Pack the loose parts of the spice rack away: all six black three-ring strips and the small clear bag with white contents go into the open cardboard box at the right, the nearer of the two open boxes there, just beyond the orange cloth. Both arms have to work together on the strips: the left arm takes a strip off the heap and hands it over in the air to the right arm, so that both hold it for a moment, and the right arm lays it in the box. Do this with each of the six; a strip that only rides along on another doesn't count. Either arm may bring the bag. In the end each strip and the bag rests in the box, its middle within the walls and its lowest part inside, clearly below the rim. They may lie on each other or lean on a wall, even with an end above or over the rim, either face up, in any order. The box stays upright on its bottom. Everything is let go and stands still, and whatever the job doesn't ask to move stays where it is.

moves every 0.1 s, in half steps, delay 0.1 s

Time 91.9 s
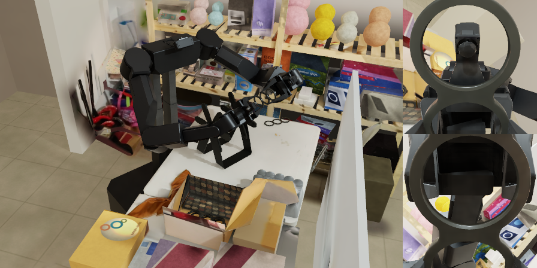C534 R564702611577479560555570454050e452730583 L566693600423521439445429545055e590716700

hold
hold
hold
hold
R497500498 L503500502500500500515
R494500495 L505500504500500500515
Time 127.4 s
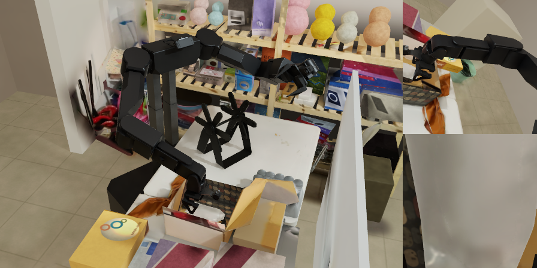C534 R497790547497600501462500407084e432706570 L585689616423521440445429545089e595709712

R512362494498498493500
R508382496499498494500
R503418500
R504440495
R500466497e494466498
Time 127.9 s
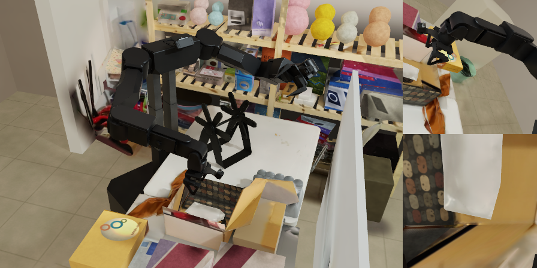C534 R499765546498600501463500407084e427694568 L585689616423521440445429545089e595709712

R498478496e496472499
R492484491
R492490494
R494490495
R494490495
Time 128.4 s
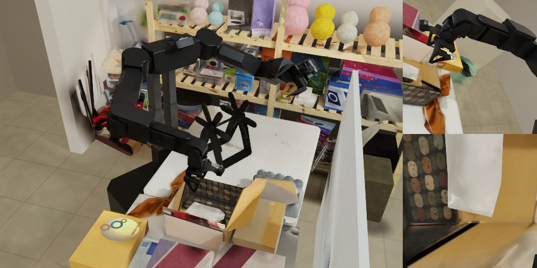C534 R499762547499600501463501407084e427691568 L585689616423521440445429545089e595709712

R495490496
R498492499
hold
hold
hold
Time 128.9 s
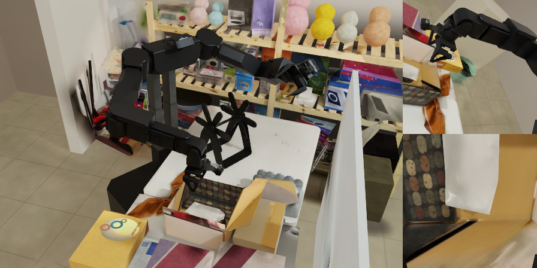C534 R498761546500600501463500407084e426690568 L585689616423521440445429545089e595709712

hold
hold
hold
hold
hold
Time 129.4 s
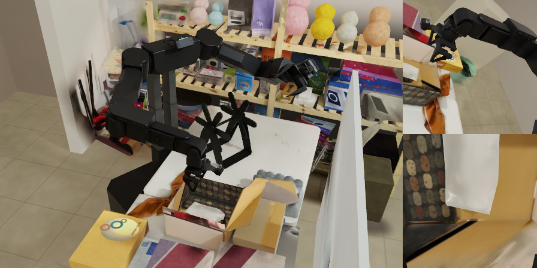C534 R498761546500600501463500407084e426690568 L585689616423521440445429545089e595709712

hold
hold
hold
hold
hold
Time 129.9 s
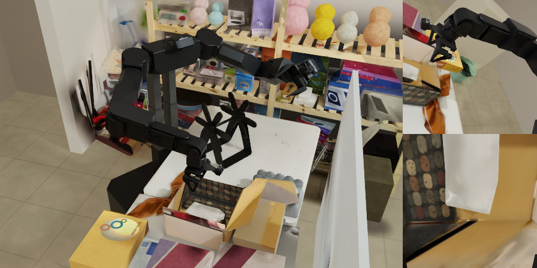C534 R498761546500600501463500407084e426690568 L585689616423521440445429545089e595709712

done
